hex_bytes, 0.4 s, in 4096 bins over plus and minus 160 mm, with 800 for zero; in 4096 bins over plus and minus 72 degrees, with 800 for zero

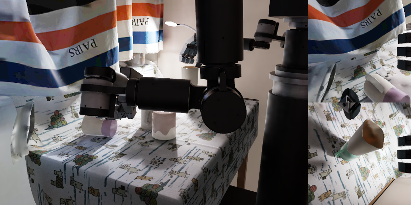R 190 165 1282, -28 95 -16, 8 -14 -99, 114, tips -110 -42 144, -160 -172 131, -135 -194 130, -108 -212 123. L -173 240 882, -96 12 25, 20 -30 93, 114, tips -110 42 144, -160 173 129, -135 196 128, -108 214 121. Camera 377, 0 26 96, 100 0 0

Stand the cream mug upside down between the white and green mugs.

80080080080080080000080080080080080080080080080080080080070A7DF88C7F97FD80200C7F47F5803800800800800800800800800800
